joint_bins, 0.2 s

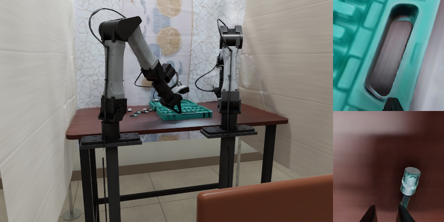R joints -23 115 83 -60 -1 -25, 336 -372 34, -2 3 -100, 2 -100 -3, 17. L joints -50 94 45 -3 13 16, 224 -91 41, 22 -59 -77, -94 -35 0, 0. Camera -862 240 291, 95 -24 -21, -24 -97 0

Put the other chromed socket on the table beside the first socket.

152 116 118 127 127 151 46 128 128 128 128 128 128 0
